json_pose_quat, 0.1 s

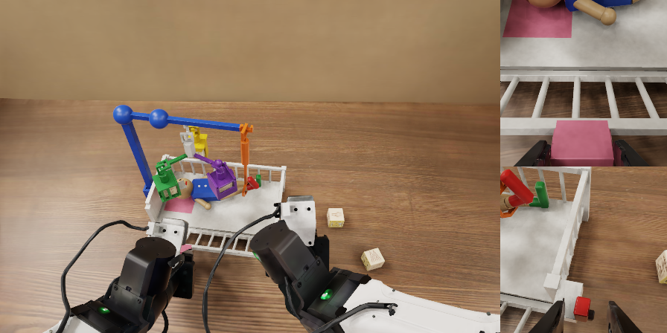R 315 -42 105, 82 6 -58, 8 -100 1, 25. L 283 165 59, 76 -8 -64, -10 -99 1, 32. Camera 7 -5 703, 60 6 -80, 5 -100 -4
{"right": {"position": [0.315, -0.042, 0.105], "rotation": [0.013, -0.887, -0.039, -0.460], "gripper": 0.025}, "left": {"position": [0.283, 0.165, 0.059], "rotation": [0.027, 0.905, -0.043, 0.423], "gripper": 0.032}}

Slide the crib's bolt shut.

{"right": {"gripper": 0.026}, "left": {"position": [0.291, 0.164, 0.071], "rotation": [0.027, 0.901, -0.039, 0.431], "gripper": 0.030}}
